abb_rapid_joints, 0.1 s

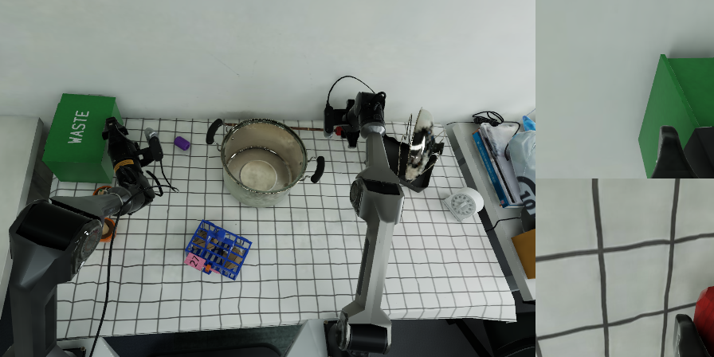R joints -9 151 -141 -3 66 -96, 576 -422 40, 29 -12 -95, 95 -6 30, 30. L joints -23 124 -63 -53 -57 114, 523 227 117, 93 33 -19, -18 -7 -98, 43. Camera -1 12 864, 44 -19 -88, -10 -98 16
T_ROB_R: MoveAbsJ [-9.1,151.2,-141.4,-3.3,66.0,-95.6], vmax, fine, tool0;
T_ROB_R: g_MoveTo 29.5;
T_ROB_L: MoveAbsJ [-23.0,123.6,-62.6,-52.6,-57.1,113.7], vmax, fine, tool0;
T_ROB_L: g_MoveTo 43.5;

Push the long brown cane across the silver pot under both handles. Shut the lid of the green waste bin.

T_ROB_R: MoveAbsJ [-9.1,151.3,-141.1,-3.4,65.7,-95.6], vmax, fine, tool0;
T_ROB_R: g_MoveTo 0.0;
T_ROB_L: MoveAbsJ [-23.0,123.9,-62.5,-51.7,-57.7,113.6], vmax, fine, tool0;
T_ROB_L: g_MoveTo 45.0;
